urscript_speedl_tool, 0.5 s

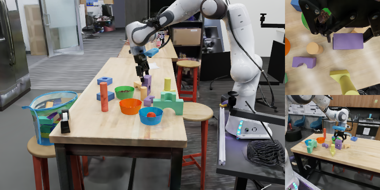R 21 479 1485, 24 97 -8, 34 0 94, 89. Camera 569, 0 36 93, 100 0 0

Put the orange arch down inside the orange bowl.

speedl(in_tool([0.004, 0.041, -0.124, 0.07, 0.13, 0.32]), a=5)
rq_move(59)
